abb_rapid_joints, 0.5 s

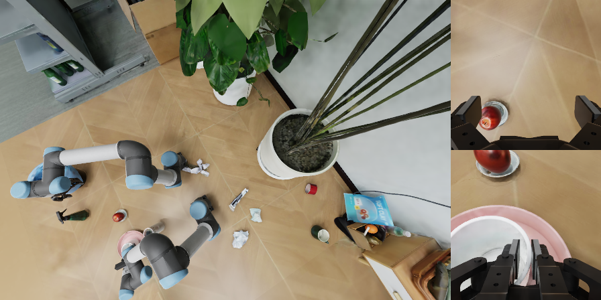R joints -358 -66 109 -125 -136 102, -533 -179 104, 8 72 -69, 99 -12 0, 11. L joints -23 -85 82 -87 -90 45, -539 288 365, 1 0 -100, 93 37 1, 85. Camera 222 -190 1437, 12 19 -97, 85 -53 0
T_ROB_R: MoveAbsJ [-358.2,-65.7,109.4,-125.2,-135.6,101.9], vmax, fine, tool0;
T_ROB_R: g_MoveTo 11.4;
T_ROB_L: MoveAbsJ [-23.1,-84.8,82.2,-87.0,-90.1,45.1], vmax, fine, tool0;
T_ROB_L: g_MoveTo 84.8;

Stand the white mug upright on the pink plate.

T_ROB_R: MoveAbsJ [-358.1,-65.7,109.2,-124.8,-135.6,102.0], vmax, fine, tool0;
T_ROB_R: g_MoveTo 25.2;
T_ROB_L: g_MoveTo 85.0;
